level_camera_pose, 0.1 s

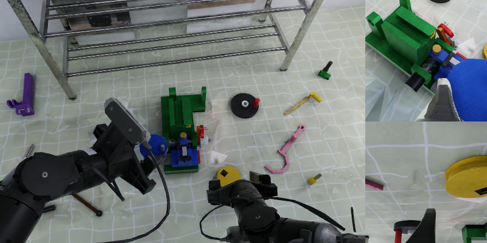R 115 619 186, -7 77 64, -99 0 -11, 78. L -59 479 204, 55 68 49, 66 1 -75, 52. Camera 676, 0 88 48, 100 0 0
R529655297493577564401500489078 L485620301555568549566501425052

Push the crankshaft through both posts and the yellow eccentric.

L485619301555567550566502425011
